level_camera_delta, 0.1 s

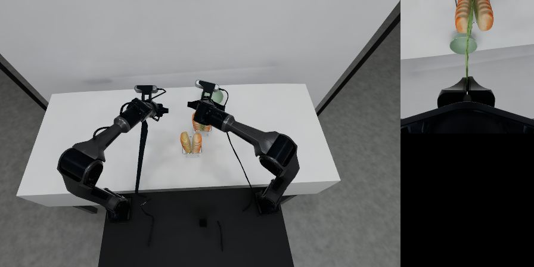R 32 741 552, 7 72 69, -99 -2 12, 0. L -196 791 555, 2 82 58, -100 0 3, 39. Camera 1071, 0 87 48, 100 -1 0

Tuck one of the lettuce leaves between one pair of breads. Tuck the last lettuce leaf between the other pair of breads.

R456517469497486497499 L437491458506500497501
